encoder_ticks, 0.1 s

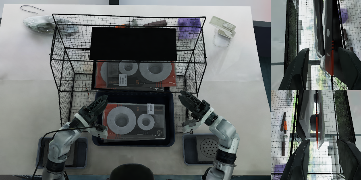R joints -35 -45 -19 12 -15 -52 45, 354 -161 265, 68 73 2, -3 0 100, 39. L joints -33 46 7 -21 22 -18 -44, 340 98 260, 72 -70 -4, -1 5 -100, 39. Camera -1 4 1147, 39 -1 -92, -1 -100 1
1650,1539,1826,2190,1881,1451,2555,39,1675,2573,2131,1811,2300,1841,1546,39

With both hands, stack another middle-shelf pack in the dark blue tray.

1631,1536,1831,2213,1855,1468,2554,40,1661,2570,2132,1819,2305,1850,1552,40
